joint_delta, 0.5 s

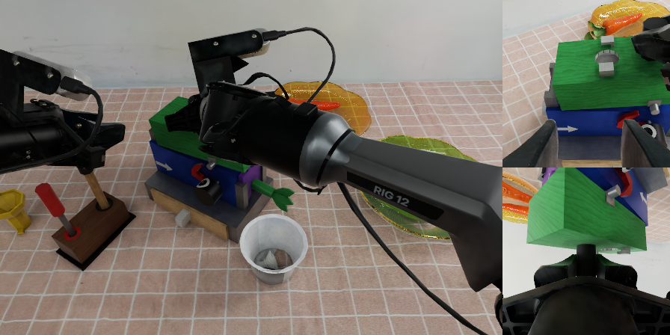R joints 51 120 -107 -53 43 63, 455 77 210, 83 17 -53, -25 97 -7, 24. L joints 6 72 -51 -69 35 82, 366 210 247, 75 -45 -48, -52 -86 0, 36. Camera 13 19 529, 70 1 -71, -1 -100 -3

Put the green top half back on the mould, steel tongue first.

R497464626351426702476 L500500500500500500501
